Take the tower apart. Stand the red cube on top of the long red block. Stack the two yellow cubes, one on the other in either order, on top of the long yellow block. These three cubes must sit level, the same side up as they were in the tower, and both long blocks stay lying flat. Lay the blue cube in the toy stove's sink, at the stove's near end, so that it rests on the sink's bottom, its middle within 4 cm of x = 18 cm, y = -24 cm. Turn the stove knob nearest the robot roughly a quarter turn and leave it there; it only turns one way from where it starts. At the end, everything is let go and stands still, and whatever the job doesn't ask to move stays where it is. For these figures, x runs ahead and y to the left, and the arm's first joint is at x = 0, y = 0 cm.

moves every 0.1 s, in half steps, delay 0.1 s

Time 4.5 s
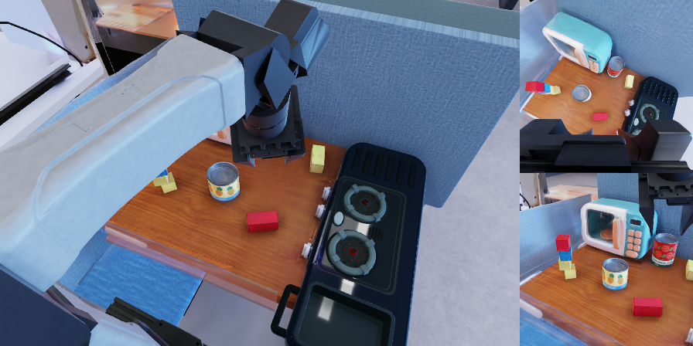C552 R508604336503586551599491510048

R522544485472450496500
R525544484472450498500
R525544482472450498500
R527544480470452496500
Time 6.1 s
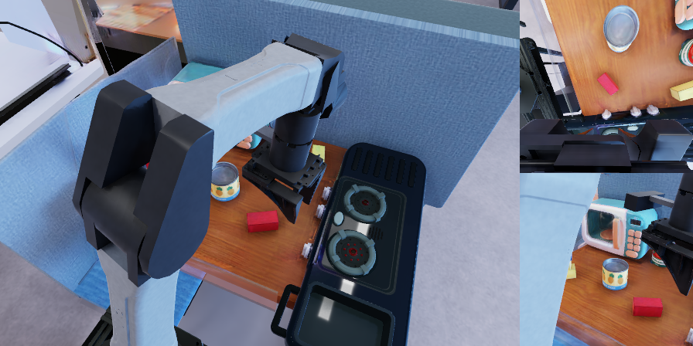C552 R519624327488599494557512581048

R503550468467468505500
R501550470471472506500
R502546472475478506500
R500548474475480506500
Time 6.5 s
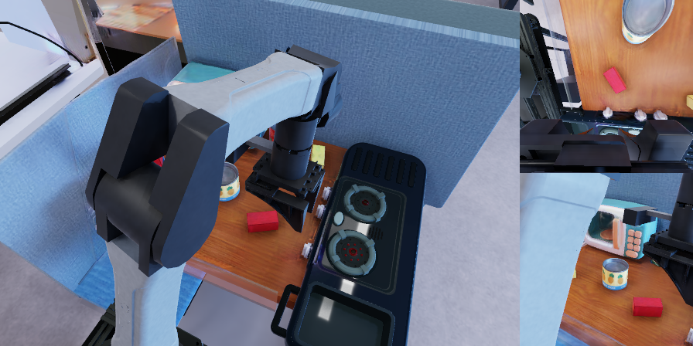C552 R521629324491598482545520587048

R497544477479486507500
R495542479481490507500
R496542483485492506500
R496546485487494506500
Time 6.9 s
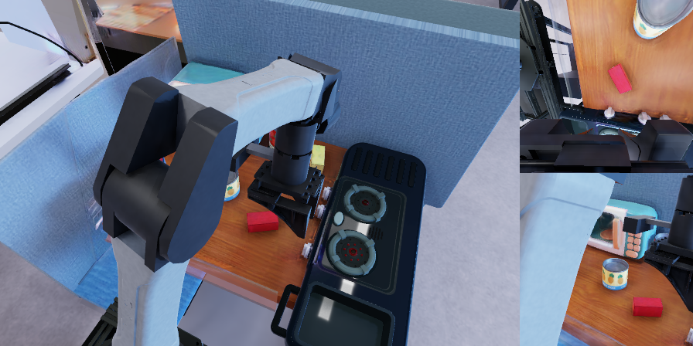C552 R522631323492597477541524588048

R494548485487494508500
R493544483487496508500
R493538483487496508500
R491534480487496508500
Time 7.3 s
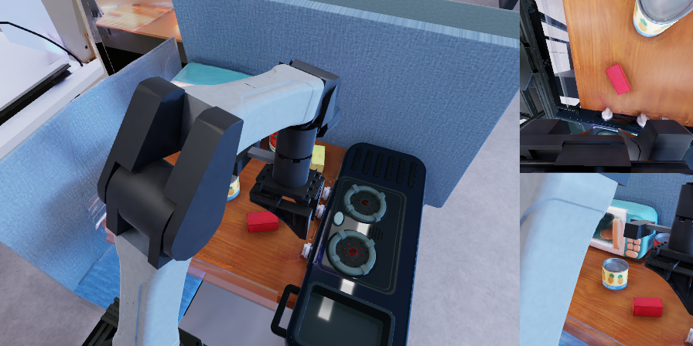C552 R523633324492597477540524588048

R491532480487496506500
R491532480487498506500
R491530480487498506500
R492524487489498506500
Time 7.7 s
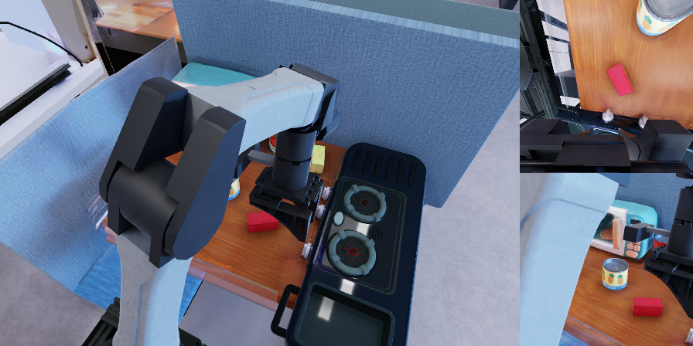C552 R522636323491596474539527588048

R495514491493498503500
R499504496
hold
hold
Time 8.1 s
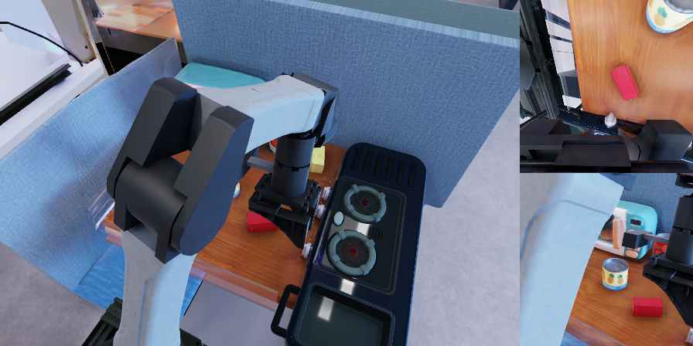C552 R522637321490595472538530587048

hold
R493520503500498500500
R489540506500496502500
R494548499
R501546494498500502500
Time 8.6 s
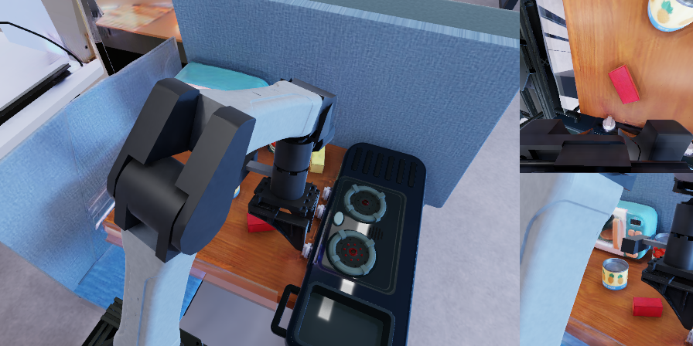C552 R521641322490595472538530588048

R509534491
R514524490
R511514492
R509508491
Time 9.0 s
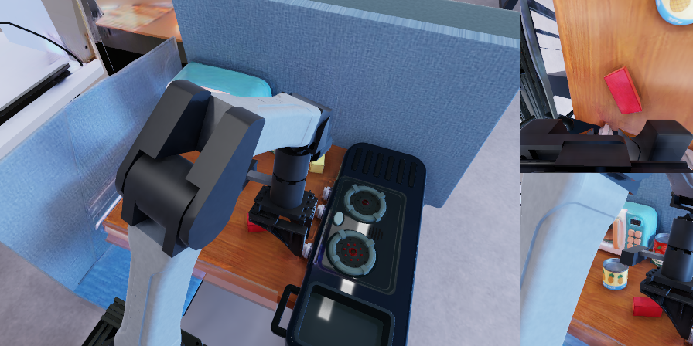C552 R522647322490595471537530588048

R507506495500500502494
R505506497500500502494
R505506497
R507504497
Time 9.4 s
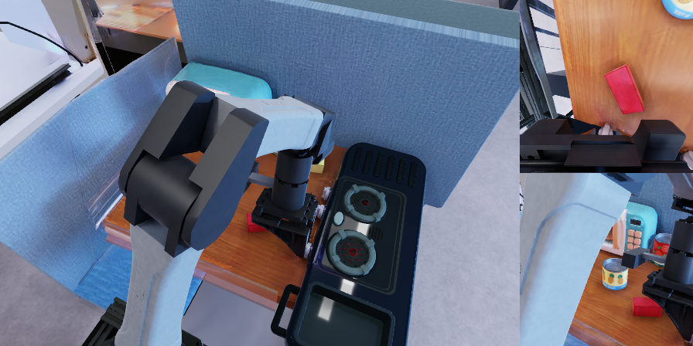C552 R522647321490595471536531588042

R507504497500502500474
R505502497500502500474
R504502499500502500488
R506502501502502498491
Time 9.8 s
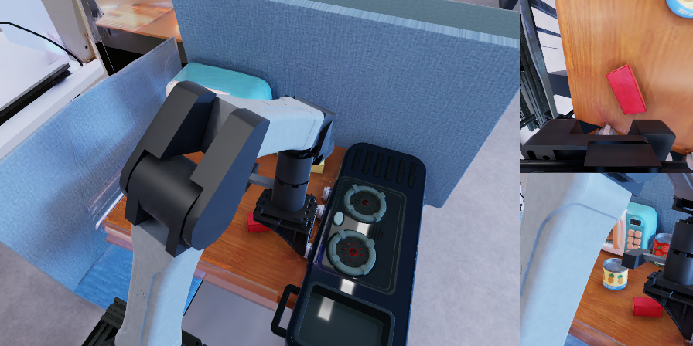C552 R522647320490595470535532588026

R506502501502502498491
R506502501502502498491
R508492503509502495490
R509482505518502491490
R509482505526502486490
R509482505535502485490
R509482505541504484490
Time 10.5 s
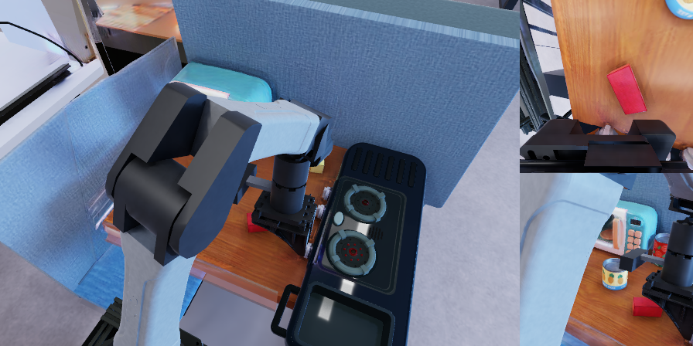C552 R522647320494597478536522591025

R509482505543502482490
R509482505545502483490
R509482505545502483490
R509482505545502483490
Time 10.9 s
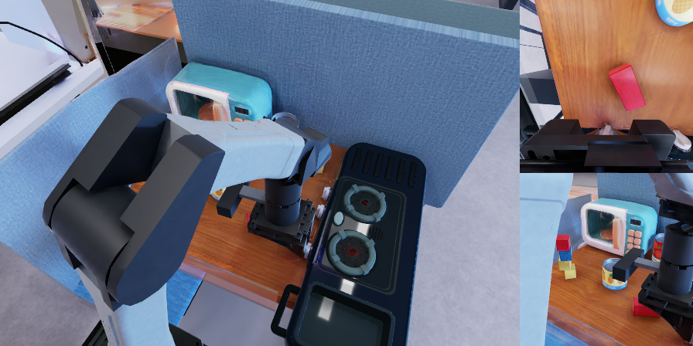C552 R522647320503600501537498593025

R509480505545502483490
R509480505545502483490
R509480505545502483490
R509480505541502482490
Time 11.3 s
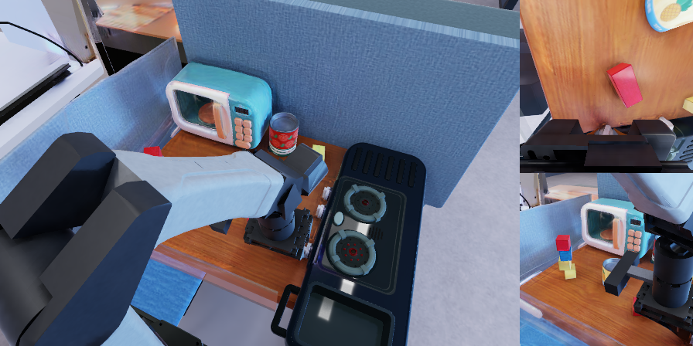C552 R522647320512596523536474590025

R509480505539502484490
R507492505530502490490
R506502503521502495490
R506502503512502498518
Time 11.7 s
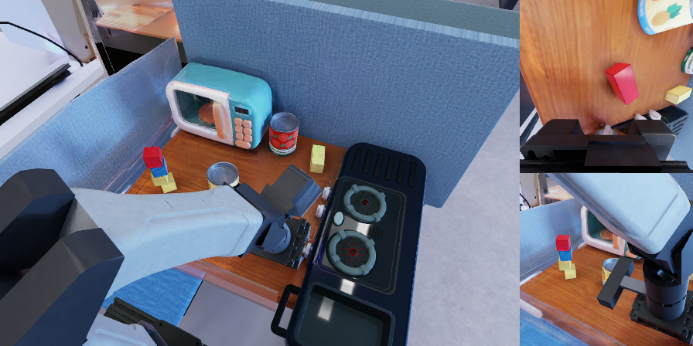C552 R522647320518591538534458584025

R506502501508502499517
R506500499504502501513
hold
hold
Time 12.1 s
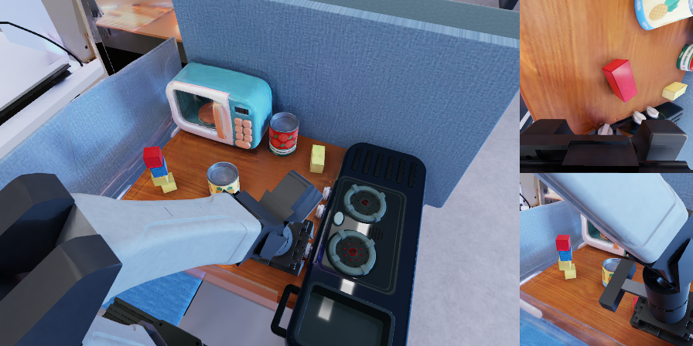C552 R523647320520590540534456583042

hold
hold
R484490512506498501500
R473478520509496497500
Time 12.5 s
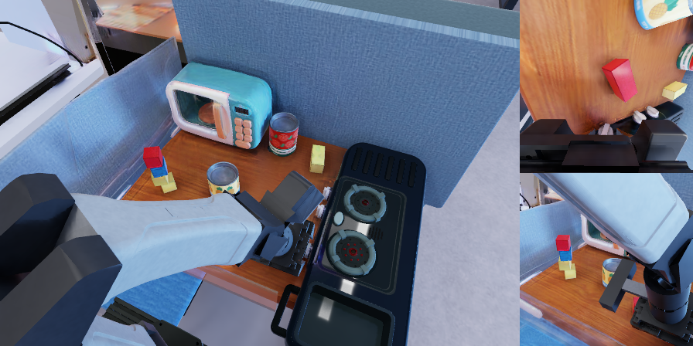C552 R523647320520589540534455583042

R476472527500498500506
R485464534492500501506
R500464528479504505500
R516458529473506504500
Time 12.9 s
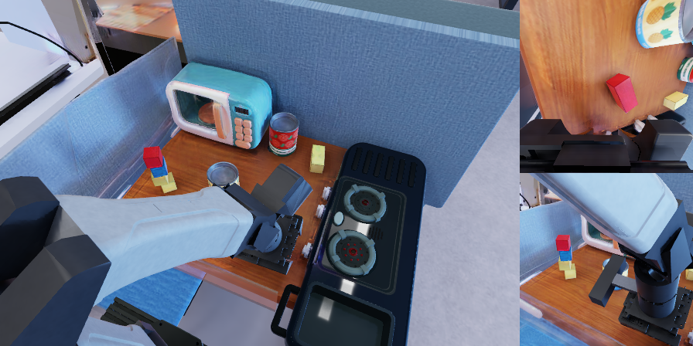C552 R517646323513593535534463587048

R519462521469506505500
R518464517467504505500
R518466517465504503500
R518466517465504503500
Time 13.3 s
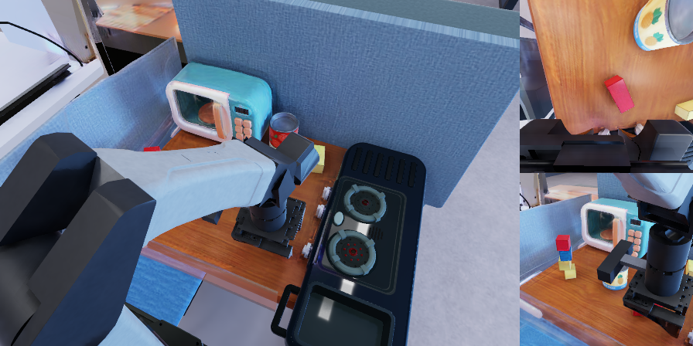C552 R517644323504599516537484592048

R520474517465502503500
R520480515465502503500
R520486515463502503500
R518488513463502503500
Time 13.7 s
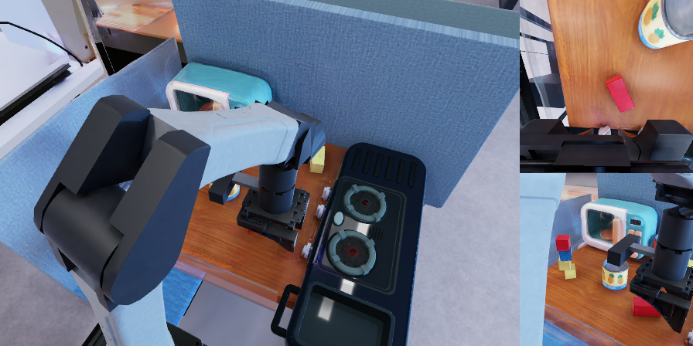C552 R518643323494599490537512592048

R522490513470502499500
R525488512476502498500
R522498503486502496500
R520506501493502495500
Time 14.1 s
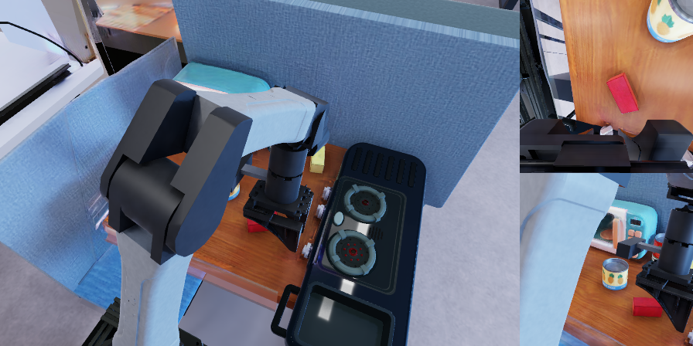C552 R519644323489596475536527589048

R517510494495502495500
R515512496495500495500
R513512492495500495500
R511510492
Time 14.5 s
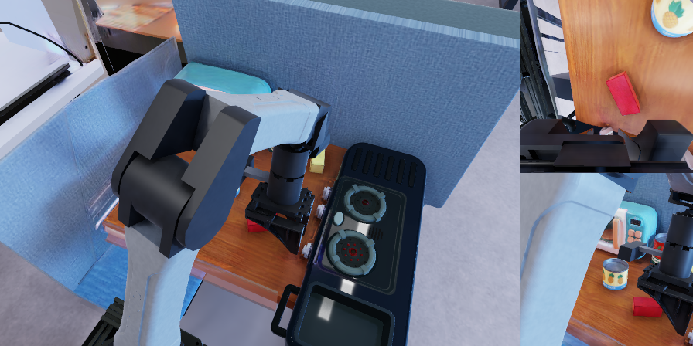C552 R520645322488595472536530588048

R514510490
R518512491
R522512491
R517510493
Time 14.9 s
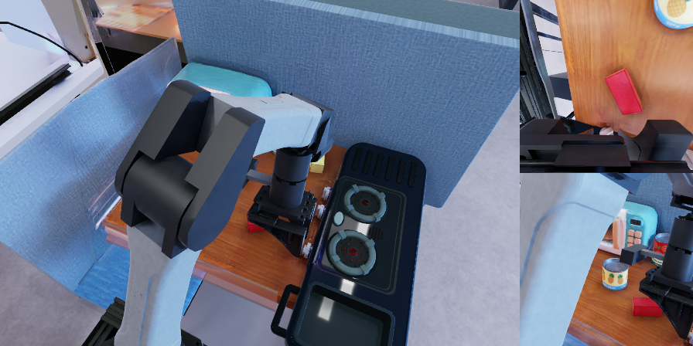C552 R521647321488595472537530588048

R511508496
R509504497
R507504497
R507504497
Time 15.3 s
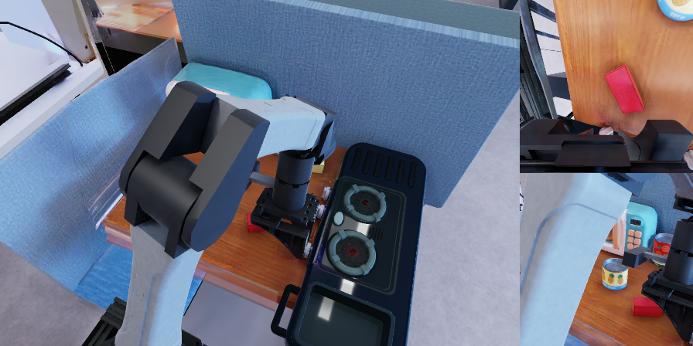C552 R522647321488595472537530588048

R507504497
R506502499
R504500499
hold
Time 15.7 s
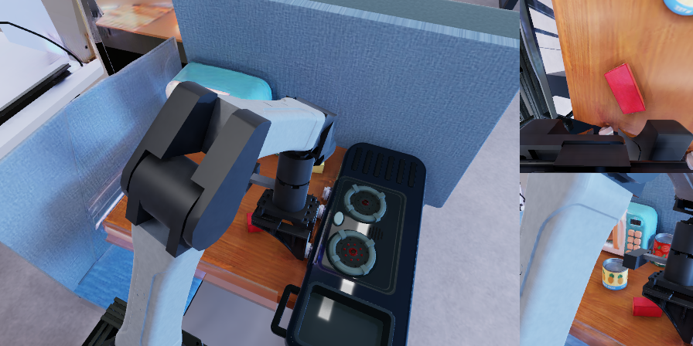C552 R523648320490595470537531588048

hold
hold
hold
R500500502502500500486
R502500502502500500486
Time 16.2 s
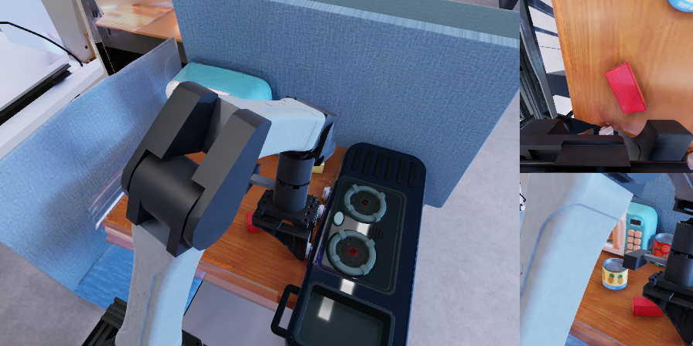C552 R523648320490595470537531588037

R500500502502500500480
R500500502502500500483
R500500502502500500488
R500500502502500500489
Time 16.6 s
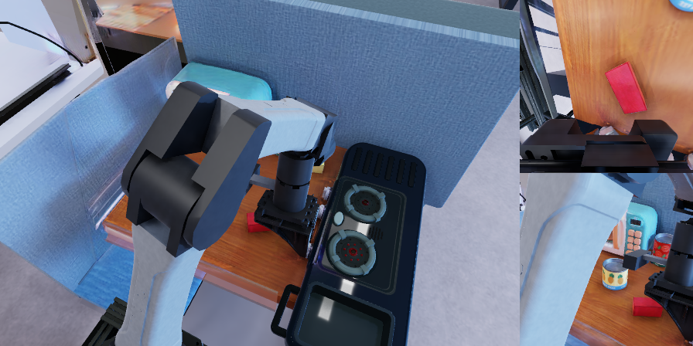C552 R523648320490595470536532588028

R502500502502500500489
R500500502
R503490507511500496490
R505480509518500491490
R505480507528500488490
R505480507535500485490
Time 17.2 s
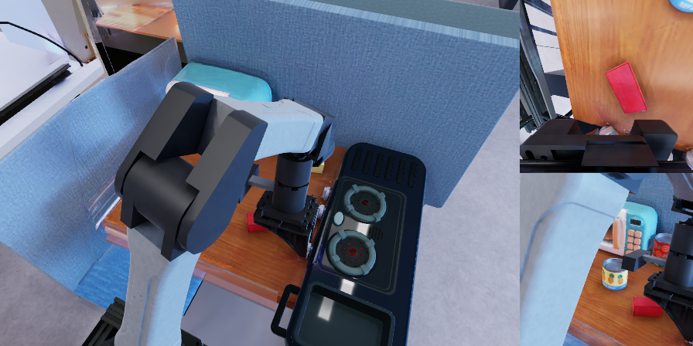C552 R523648320493597475537526589028

R505480507541500484490
R505480509543500482490
R505480509545500481490
R503480507545500481490
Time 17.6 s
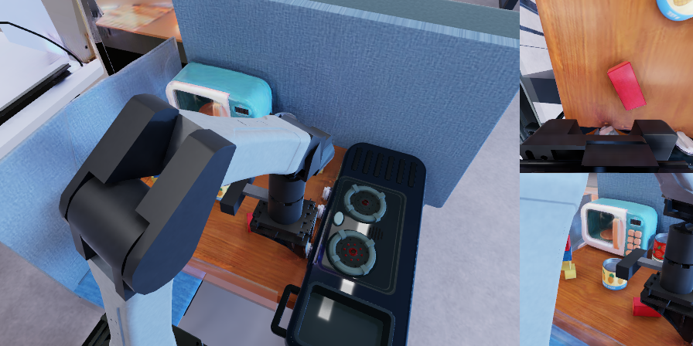C552 R523647320500600494538505592028

R503478507545500481490
R503478507545500483490
R503478509545500483490
R503478509545500483490
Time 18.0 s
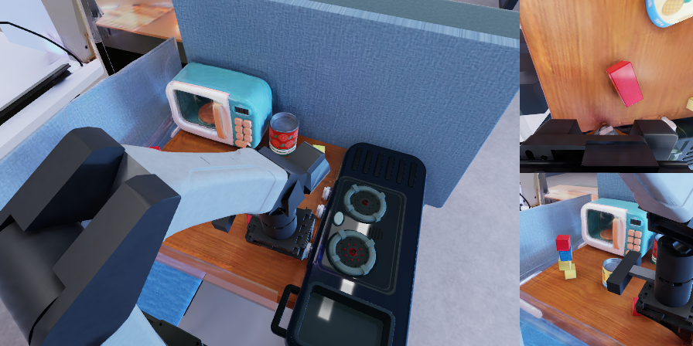C552 R523647320512597521537476590028

R503478507543500482490
R505478507541500484490
R501490504530500490490
R500500502521500495490
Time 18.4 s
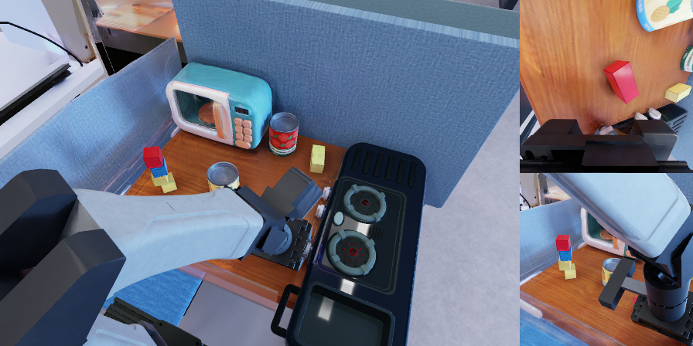C552 R523647320519590539535457583028

R500500502510500498515
R500500502506500499515
R500500500502500500512
R494504497
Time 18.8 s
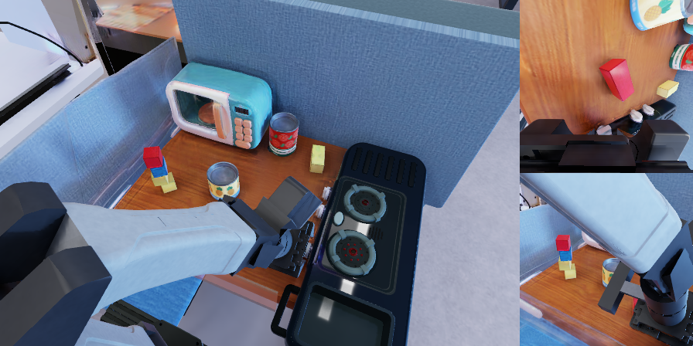C552 R524646321523586545533450580042

R492506497
R492506497
R493506495
R483494506502500500500
R471482516504498499500
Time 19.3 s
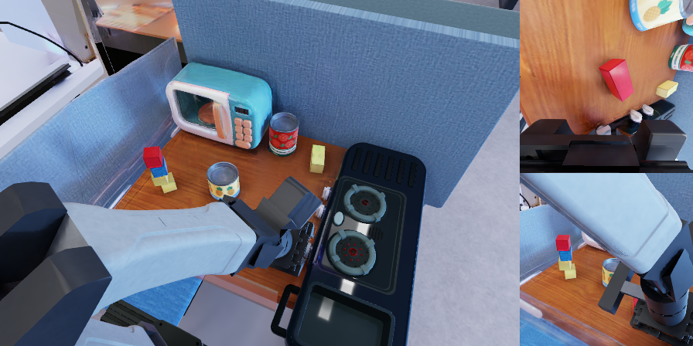C552 R523646321522586545533450580042

R469478518505498497506
R473474518505500495506
R484460512506510499509
R491442507510516503506
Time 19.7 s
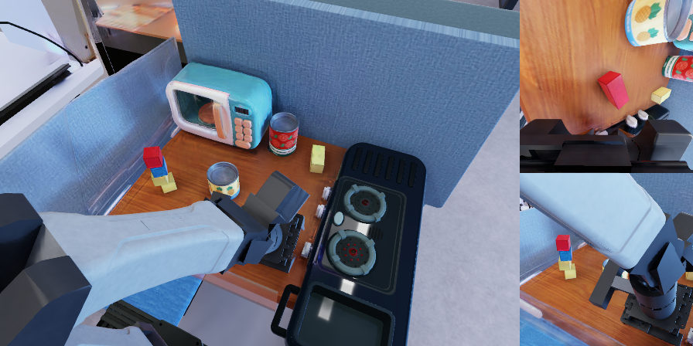C552 R518645323519586547532449580050

R481422507512526512509
R473400518518534517505
R459400532520536517508
R452410539519536519506
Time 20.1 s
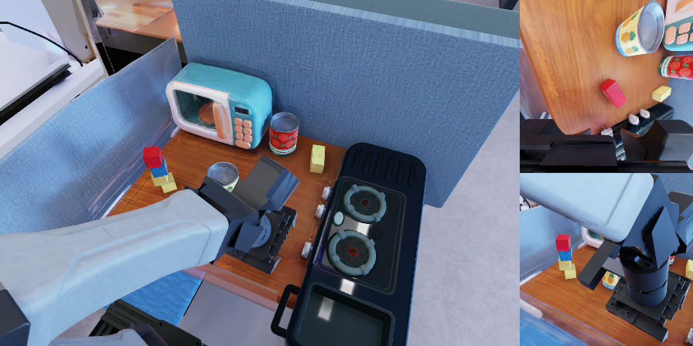C552 R511637322514588546546453575060

R444422538515534520500
R442432538513536522500
R439438541511538522500
R441446542509536520500
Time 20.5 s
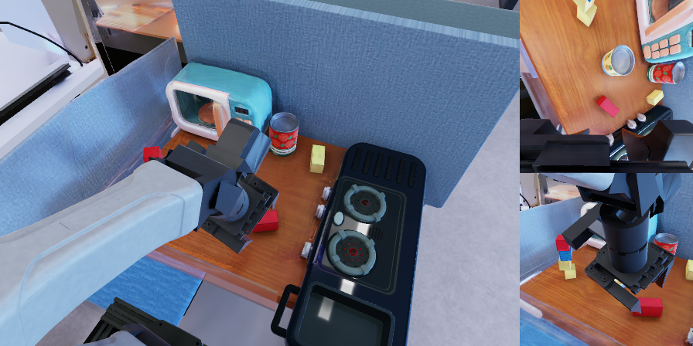C552 R501631327508589546560459569064

R441448542509538522500
R439450541507538523500
R439448541509538524500
R437446545509538524500
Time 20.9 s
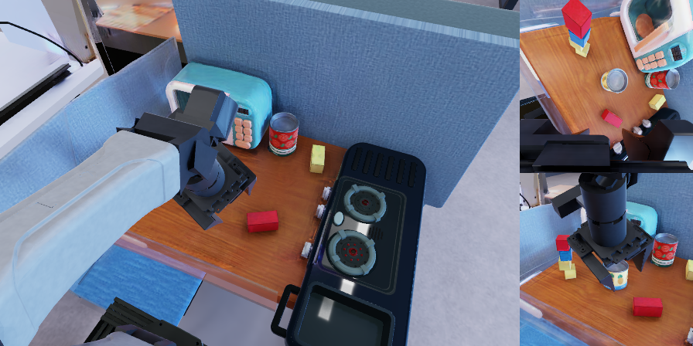C552 R488624333502589546574468559064

R432446546509538524500
R432448546509538524500
R432450546509538524500
R430452546509538524500
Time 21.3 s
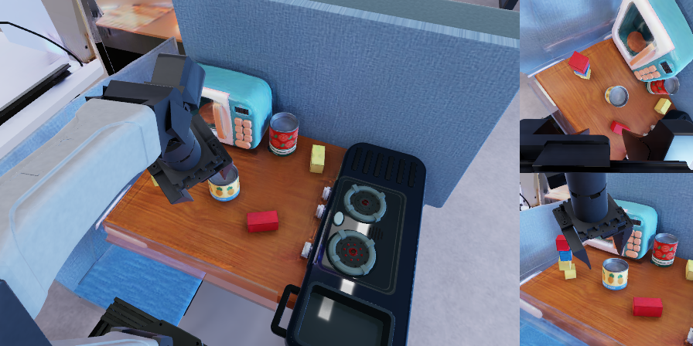C552 R479620338498588547584476548064

R430454546509536524500
R430454548508536526500
R430454550508538526500
R432458550506536525500
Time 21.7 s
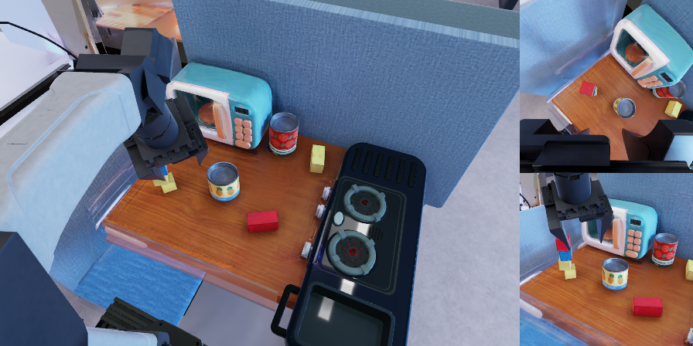C552 R466615346493587549593488534064

R434464549507532521500
R440470548506528517500
R447474545506524513500
R455474542507520509500
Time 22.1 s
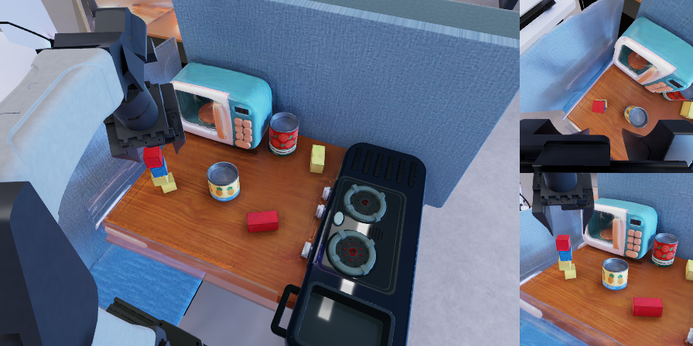C552 R456613351490586549597498523064

R471486530505514505500
R484494524506510501500
R493500521506508499500
R493504517504506499500
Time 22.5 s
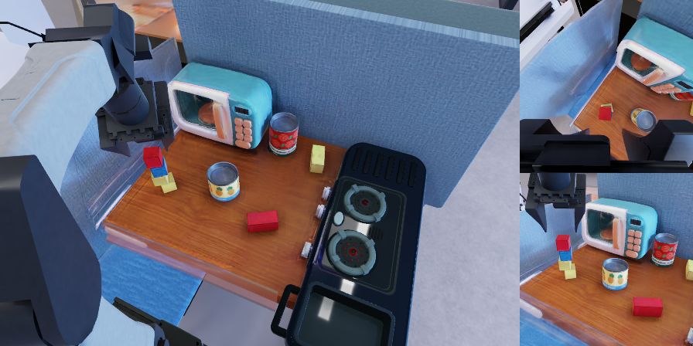C552 R453614353490586550598501519064

R493510509
R493516505
R493520503498502498500
R493518503
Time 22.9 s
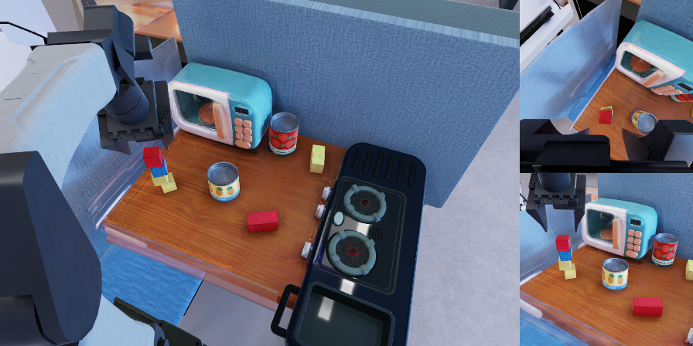C552 R453615354490586551598501517064

R495512503
R495506503
R495504503
R495502505
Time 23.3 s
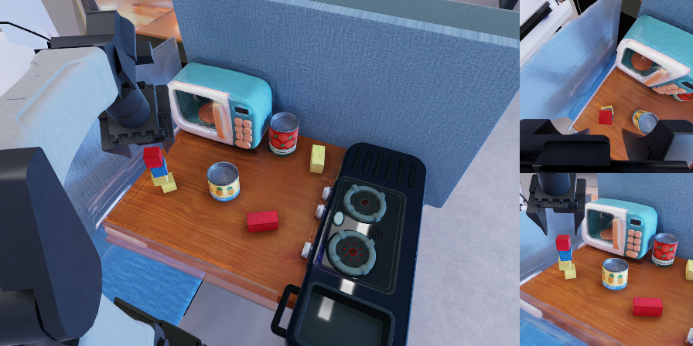C552 R452616354490586550598501518064

R495502505
R497502504
hold
hold
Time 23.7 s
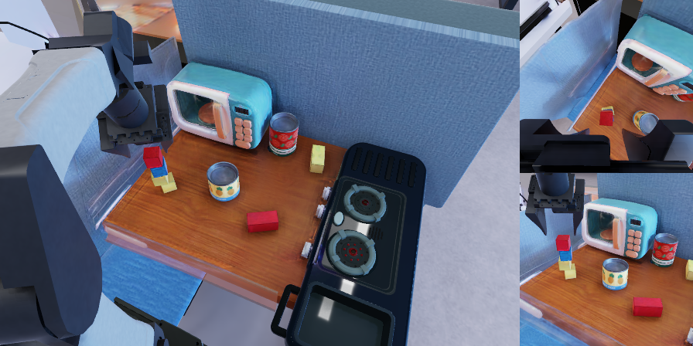C552 R452617355491586550599500517064

hold
hold
R497514508498504500500
R496528516498506500500
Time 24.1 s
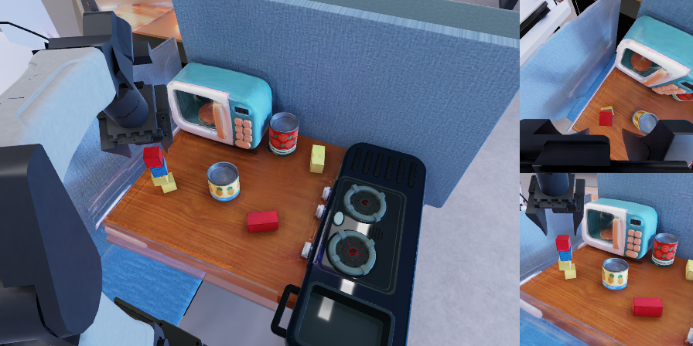C552 R452617355492586551599500516064

R495540519498506500493
R497546518498506500493
R500538512498504500494
R501530508
